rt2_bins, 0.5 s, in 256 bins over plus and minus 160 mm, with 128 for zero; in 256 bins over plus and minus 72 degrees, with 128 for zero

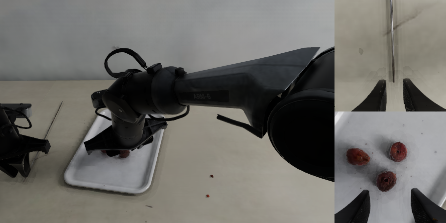R 378 71 53, 38 17 -91, 41 -91 0, 45. L 334 297 35, 1 0 -100, 2 -100 0, 20. Camera 1 -18 459, 77 -1 -63, -2 -100 -1

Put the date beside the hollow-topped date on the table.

0 128 128 129 128 128 128 143 128 127 136 128 128 128 203
